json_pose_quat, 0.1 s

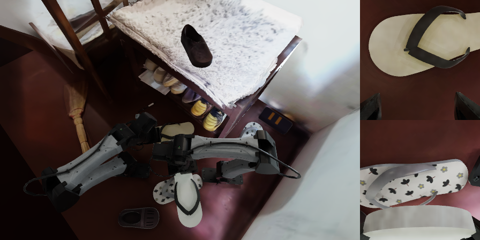R -13 -31 138, -14 -5 -99, 20 -98 2, 70. L 146 117 116, 37 -26 -89, 11 -94 32, 68. Camera -154 -14 871, 47 1 -88, 6 -100 2
{"right": {"position": [-0.013, -0.031, 0.138], "rotation": [0.016, 0.992, 0.101, -0.074], "gripper": 0.070}, "left": {"position": [0.146, 0.117, 0.116], "rotation": [0.149, 0.969, 0.083, 0.178], "gripper": 0.068}}

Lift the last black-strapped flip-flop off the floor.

{"right": {"position": [-0.030, -0.043, 0.115], "rotation": [0.059, 0.969, 0.226, -0.081], "gripper": 0.029}, "left": {"position": [0.161, 0.110, 0.103], "rotation": [0.132, 0.976, 0.091, 0.147], "gripper": 0.069}}
